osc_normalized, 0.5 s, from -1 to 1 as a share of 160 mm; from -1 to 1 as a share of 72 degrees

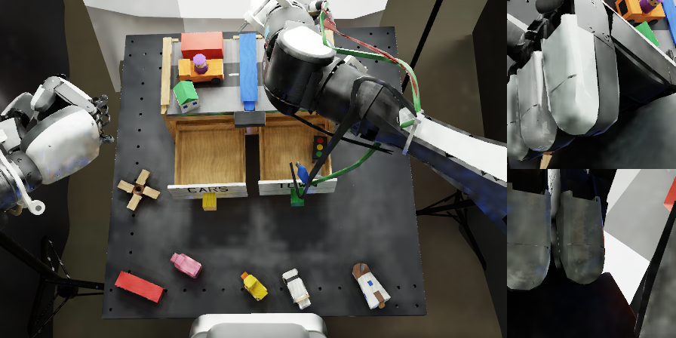R 550 -33 160, -2 34 -94, -100 -3 1, 31, tips 39 101 68, 41 44 74, 22 74 4, 36 74 -10, 49 73 -28. L 485 294 184, 75 35 -56, 36 -93 -9, 32, tips 25 -100 84, 23 -41 86, 23 -73 23, 39 -70 12, 57 -68 2. Camera 129 -10 839, 35 4 -94, 0 -100 -5

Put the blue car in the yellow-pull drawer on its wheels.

[-0.004, 0.001, -0.053, -0.003, -0.001, 0.000, 1.00, 0.003, -0.029, -0.007, -0.001, 0.027, -0.009, 0.000, 0.000, 0.000, 0.000, 0.000, 0.000, 0.000, 0.000, 0.000, 0.000, 0.000, 0.000, 0.000, 0.000, 0.000, 0.19, 0.000, 0.000, 0.000, 0.000, 0.000, 0.000, 0.000, 0.000, 0.000, 0.000, 0.000, 0.000, 0.000, 0.000, 0.000]
